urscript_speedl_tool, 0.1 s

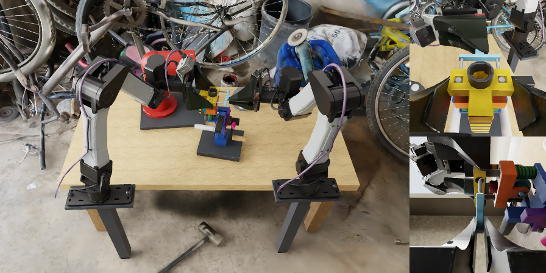R 96 756 825, -99 2 14, 2 100 1, 10. L 27 755 840, 98 -5 -20, -20 0 -98, 78. Camera 1402, 0 75 66, 100 0 0

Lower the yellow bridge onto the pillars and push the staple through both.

speedl(in_tool([0.000, 0.000, 0.000, 0.00, 0.00, 0.00]), a=5) # right
rq_move(255) # right
speedl(in_tool([-0.004, 0.005, 0.003, -0.01, -0.03, -0.02]), a=5) # left
rq_move(145) # left
